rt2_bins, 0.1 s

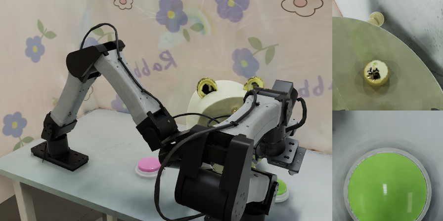R 154 -314 103, 51 -1 -86, -2 -100 0, 87. L 131 -171 72, 83 -33 -45, -31 42 -86, 44. Camera -587 -455 549, 78 49 -39, 53 -85 0

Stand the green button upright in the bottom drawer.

0 128 128 127 128 128 128 25 128 128 128 128 128 128 139
